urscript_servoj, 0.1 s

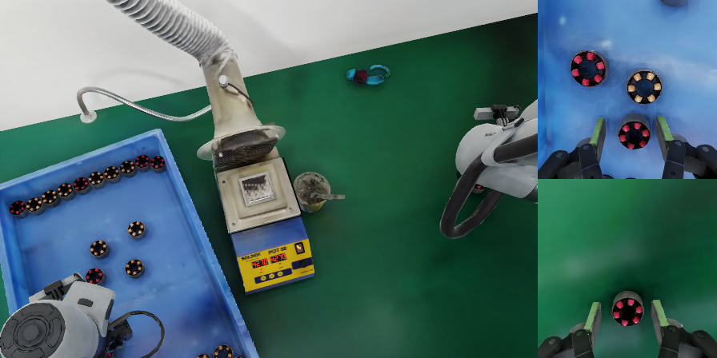R joints -16 29 -5 -126 16 164 -23, 544 -535 21, 17 -3 -99, -20 -98 0, 60. L joints -25 13 20 -158 8 178 -29, 417 283 18, 14 7 -99, 30 -95 -2, 60. Camera 184 39 893, 49 -14 -86, -28 -96 0
servoj([-0.2858, 0.5035, -0.0933, -2.2007, 0.2842, 2.8600, -0.3993]) # right
rq_move(86) # right
servoj([-0.4281, 0.2338, 0.3499, -2.7524, 0.1417, 3.1061, -0.5011]) # left
rq_move(85) # left

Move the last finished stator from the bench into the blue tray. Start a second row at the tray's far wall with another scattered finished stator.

servoj([-0.4365, 0.2059, 0.3589, -2.7810, 0.1402, 3.1348, -0.5186]) # left
rq_move(84) # left
